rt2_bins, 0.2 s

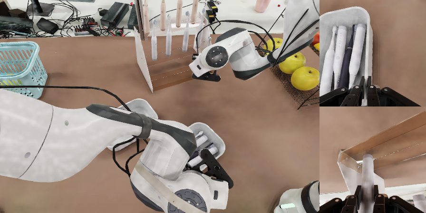R 669 -311 101, 75 -13 -65, 18 98 2, 24. L 113 -194 62, 45 -22 -87, -78 -56 -26, 8. Camera -111 -69 769, 59 -1 -80, -2 -100 0

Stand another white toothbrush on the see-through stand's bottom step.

0 128 128 128 128 128 128 255 128 128 128 128 128 128 255
